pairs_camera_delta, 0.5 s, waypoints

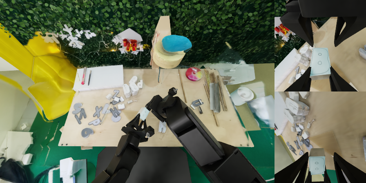R 63 80 563, -43 14 89, 72 65 24, 48. L 17 121 558, 33 -65 69, 70 66 28, 32. Base. Camera 656, -1 -48 -88

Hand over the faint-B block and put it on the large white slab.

R: position x=+43 y=+28 z=+2 rotation rx=-8.3 ry=+9.5 rz=-20.0 grip=+10 | L: position x=-86 y=-39 z=+27 rotation rx=-3.2 ry=+2.9 rz=-8.4 grip=-6 | base forward=+0 left=+0 turn_left=+0.0
